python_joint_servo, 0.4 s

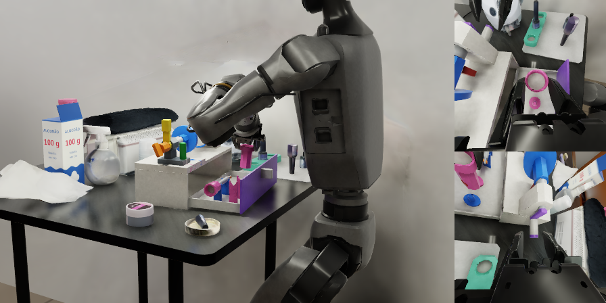R joints -52 -67 62 31 26 -38 50, 332 -159 114, 31 66 -69, 86 13 50, 32. L joints -54 35 -56 -32 -71 62 20, 217 -69 97, 28 -68 -68, -95 -30 -9, 33. Camera -322 1008 340, 47 -86 -21, -88 -48 1
right.servo_j([-0.915, -1.165, 1.088, 0.538, 0.447, -0.655, 0.864])
right.gripper.move(0.032)
left.servo_j([-0.941, 0.619, -0.970, -0.560, -1.246, 1.077, 0.345])
left.gripper.move(0.033)

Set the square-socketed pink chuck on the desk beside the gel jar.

right.gripper.move(0.033)
left.servo_j([-1.147, 1.103, -1.239, -0.946, -0.649, 0.873, -0.159])
left.gripper.move(0.000)
